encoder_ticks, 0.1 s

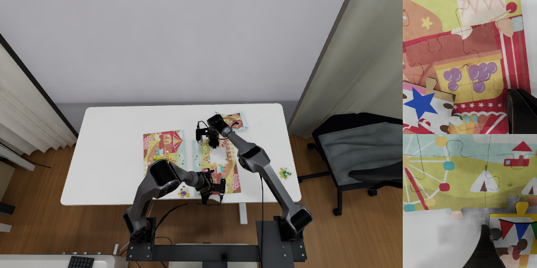R joints 33 158 -140 -1 70 -59, 453 -6 25, 6 4 -100, 100 5 7, 52. L joints -58 120 -48 10 12 30, 176 20 15, 10 -16 -98, -98 13 -12, 0. Camera -142 33 1144, 50 2 -87, -1 -100 -2
2428,3850,458,2033,2841,1377,52,1390,3410,1504,2167,2180,2391,0

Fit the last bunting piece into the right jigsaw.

2424,3848,443,2034,2856,1373,49,1393,3437,1503,2174,2168,2387,0
